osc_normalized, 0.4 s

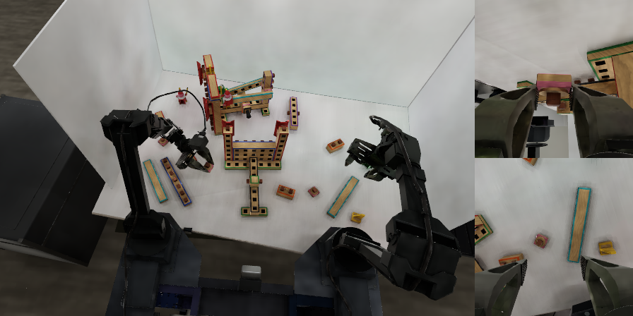R 237 -317 222, 18 11 -98, -47 -86 -18, 61. L 289 166 75, -27 -65 -71, 92 -39 0, 31. Camera -197 31 996, 50 3 -87, 7 -100 1

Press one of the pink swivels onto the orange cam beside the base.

[0.022, 0.075, -0.050, 0.082, 0.013, -0.077, -0.83, 0.066, 0.005, 0.134, -0.007, -0.070, -0.015, 1.00]
